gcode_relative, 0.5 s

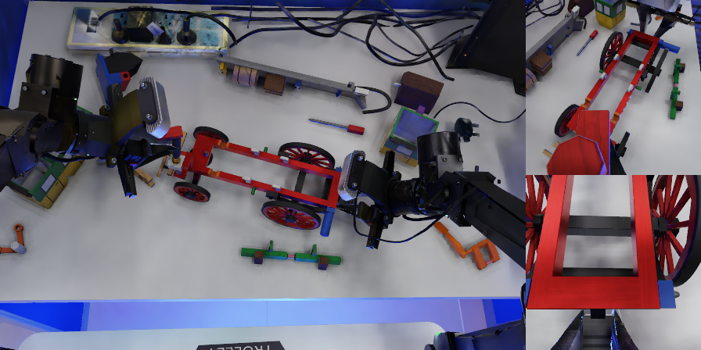R 280 -186 43, 22 67 -71, 95 -30 0, 22. L 323 93 176, 15 -80 -58, -98 -19 0, 12. Camera -4 10 856, 38 -7 -92, -4 -100 6

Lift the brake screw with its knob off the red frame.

T1 G91 G1 X-0.1 Y0.3 Z0.0 A0.0 B0.0 C0.0 S0.0
T2 G91 G1 X0.7 Y-2.4 Z28.4 A0.0 B0.0 C0.0 S0.0
